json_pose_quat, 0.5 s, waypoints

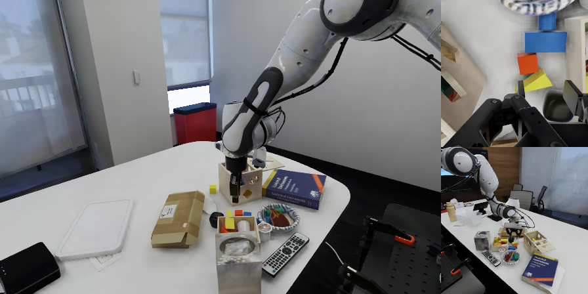R 626 -105 105, 0 1 -100, -46 89 1, 48. Camera 158 544 616, 59 -72 -37, -78 -63 -3
{"arm": {"position": [0.626, -0.105, 0.105], "rotation": [0.001, -0.239, 0.971, 0.003], "gripper": 0.048}}

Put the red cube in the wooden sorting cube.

{"arm": {"position": [0.628, -0.118, 0.020], "rotation": [-0.005, -0.303, 0.953, 0.002]}}
